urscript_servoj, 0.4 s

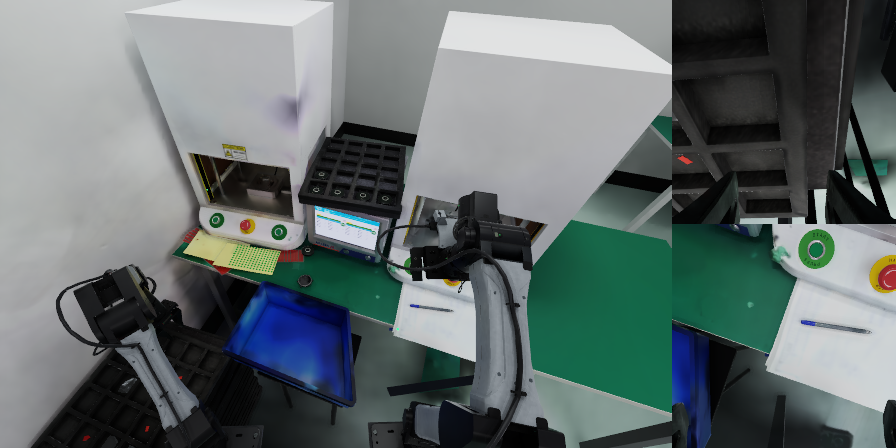R joints -12 77 98 -84 -7 -10, 274 -267 310, 45 3 -89, 1 -100 -3, 98. L joints 39 143 101 -65 7 -26, 308 458 -68, -15 -28 -95, 91 -41 -3, 44. Camera -93 -21 829, 70 -4 -71, -3 -100 3
servoj([-0.2102, 1.3496, 1.7073, -1.4747, -0.1210, -0.1807]) # right
rq_move(0) # right
servoj([0.6868, 2.4993, 1.7638, -1.1307, 0.1185, -0.4498]) # left
rq_move(141) # left

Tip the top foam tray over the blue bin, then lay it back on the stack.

servoj([0.7026, 2.5895, 1.8420, -1.1354, 0.1736, -0.4999]) # left
